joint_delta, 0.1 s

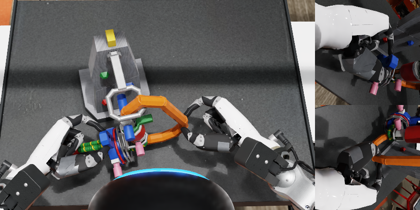R joints -24 -57 53 5 30 -18 -10, 311 -58 114, 12 93 -34, 99 -11 5, 17, tips 5 85 181, -5 119 178, -14 82 116, -32 84 115, -51 89 116. L joints 0 63 -34 -8 -31 -16 9, 275 84 123, 23 -95 -22, -97 -23 2, 25, tips -3 -78 183, -12 -121 179, -21 -81 116, -38 -83 114, -56 -87 113. Camera 2 17 861, 42 -3 -91, -1 -100 3

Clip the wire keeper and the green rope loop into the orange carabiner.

R500500500500500500500483t500500500i500499500m500500500 L498470497554506454478475t500501500i500500500
